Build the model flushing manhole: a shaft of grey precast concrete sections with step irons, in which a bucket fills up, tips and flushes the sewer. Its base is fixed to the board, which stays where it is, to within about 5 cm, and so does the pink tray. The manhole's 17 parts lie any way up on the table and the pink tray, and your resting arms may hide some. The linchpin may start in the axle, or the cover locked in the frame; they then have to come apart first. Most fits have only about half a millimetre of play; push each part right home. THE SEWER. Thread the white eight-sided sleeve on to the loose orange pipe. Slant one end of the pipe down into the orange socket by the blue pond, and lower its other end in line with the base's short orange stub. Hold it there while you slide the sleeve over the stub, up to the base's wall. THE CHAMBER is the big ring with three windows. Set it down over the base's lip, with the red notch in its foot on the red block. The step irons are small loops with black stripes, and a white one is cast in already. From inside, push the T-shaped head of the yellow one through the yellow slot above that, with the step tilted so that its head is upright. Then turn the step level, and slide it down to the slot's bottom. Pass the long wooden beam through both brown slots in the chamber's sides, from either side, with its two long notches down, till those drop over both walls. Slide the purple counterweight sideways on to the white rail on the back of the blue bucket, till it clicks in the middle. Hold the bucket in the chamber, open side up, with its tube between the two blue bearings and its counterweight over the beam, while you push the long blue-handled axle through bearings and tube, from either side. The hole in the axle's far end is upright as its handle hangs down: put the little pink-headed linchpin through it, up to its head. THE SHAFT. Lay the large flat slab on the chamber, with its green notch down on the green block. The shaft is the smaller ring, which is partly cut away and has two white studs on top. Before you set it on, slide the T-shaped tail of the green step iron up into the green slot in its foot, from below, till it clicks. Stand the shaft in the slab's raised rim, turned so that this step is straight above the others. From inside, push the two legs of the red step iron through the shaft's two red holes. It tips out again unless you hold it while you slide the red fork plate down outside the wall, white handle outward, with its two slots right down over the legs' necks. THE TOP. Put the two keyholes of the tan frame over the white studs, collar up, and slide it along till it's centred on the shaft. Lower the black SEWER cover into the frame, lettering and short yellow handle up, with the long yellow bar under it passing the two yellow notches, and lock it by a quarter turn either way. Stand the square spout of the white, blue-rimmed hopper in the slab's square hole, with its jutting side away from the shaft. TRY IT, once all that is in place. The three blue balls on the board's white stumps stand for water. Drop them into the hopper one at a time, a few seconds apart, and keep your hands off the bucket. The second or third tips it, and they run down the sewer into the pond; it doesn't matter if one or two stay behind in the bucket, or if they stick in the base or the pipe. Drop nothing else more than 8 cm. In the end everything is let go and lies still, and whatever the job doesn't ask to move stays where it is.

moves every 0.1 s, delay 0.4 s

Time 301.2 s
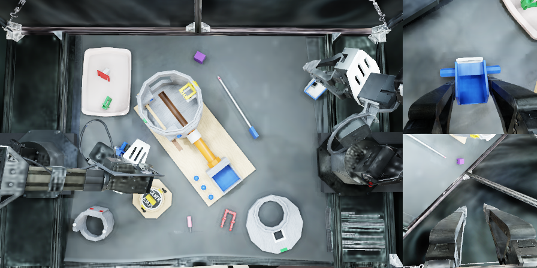C584 R555627295442571539432431525024 L443705252451583528549500587040

hold
hold
hold
hold
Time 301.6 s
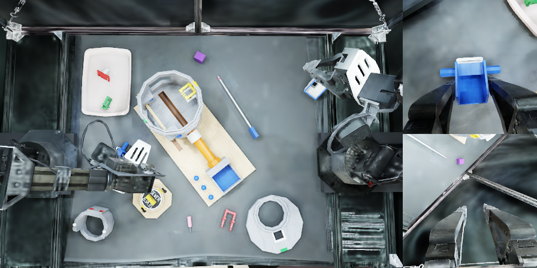C584 R555627295442571539432431525024 L444707252451583528548499588040

L499500500500501500516
L499500500500500500516
L498500500500500500514
hold
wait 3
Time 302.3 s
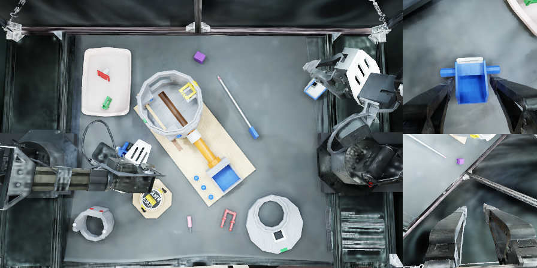C584 R555627295442571539432431525024 L444707252451583528548499588054

hold
hold
hold
hold
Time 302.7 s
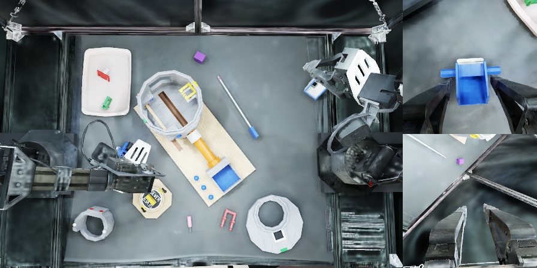C584 R555627295442571539432431525024 L443707252451583528548499588054

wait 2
L502498499
L503495498
L507489496
L512483494
L517477491500500499507
L519473489500500499507
L512483493500500500505
L505494497
L502500499
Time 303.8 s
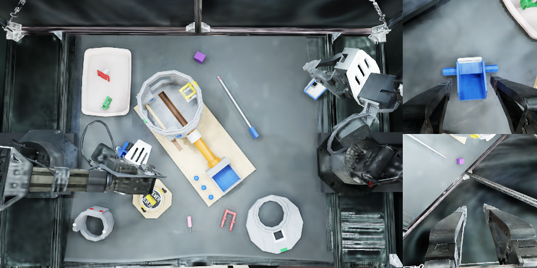C584 R555627295442571539432431525024 L445702251450582528548498588057

L503500499
L503500499
L503500499
L503500499
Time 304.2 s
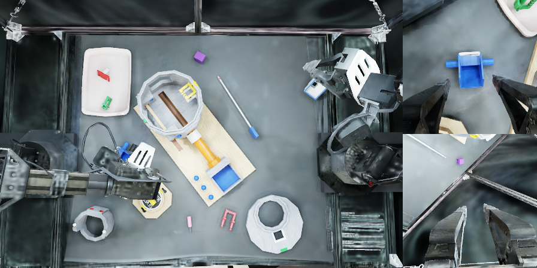C584 R555627295442571539432431525024 L448698249450582528547498588061

L503500499
L502500499
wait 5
L498506501
L496511502499499501500
L493515504
L489515505
L489513507
